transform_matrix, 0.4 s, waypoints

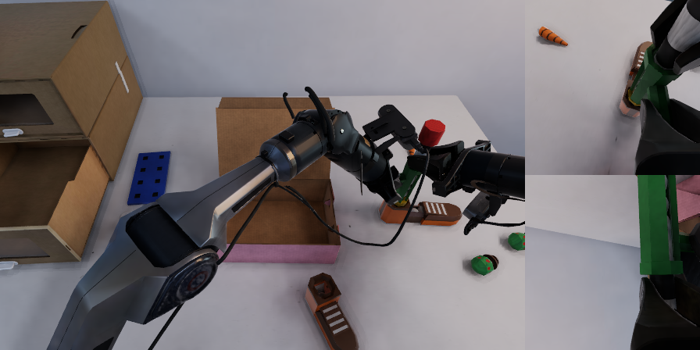R 385 -239 177, 68 57 -45, -64 77 0, 19. L 377 -200 132, 16 -68 -71, -97 -24 1, 17. Camera 10 31 575, 65 1 -76, -1 -100 -1
right matrix: -0.347 -0.641 0.684 0.385 -0.285 0.767 0.575 -0.239 -0.894 0.004 -0.449 0.177; gripper: 0.019
left matrix: 0.177 -0.970 0.164 0.377 -0.690 -0.241 -0.682 -0.200 0.702 0.007 -0.712 0.132; gripper: 0.017

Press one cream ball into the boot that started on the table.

right matrix: -0.347 -0.642 0.684 0.383 -0.286 0.767 0.574 -0.240 -0.893 0.004 -0.449 0.178; gripper: 0.037
left gripper: 0.002
